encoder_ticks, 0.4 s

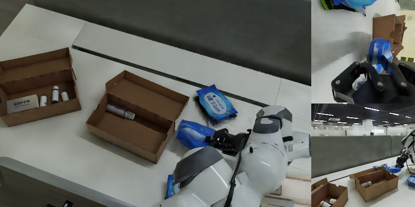R joints -49 55 18 -89 31 103 -46, 545 -167 82, -1 83 -56, 11 56 82, 28. Camera -11 -160 1253, 47 17 -86, 34 -94 0
1489,2670,2252,1036,2396,3221,1520,28

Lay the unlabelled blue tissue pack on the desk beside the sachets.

1507,2726,2241,1089,2363,3221,1500,0
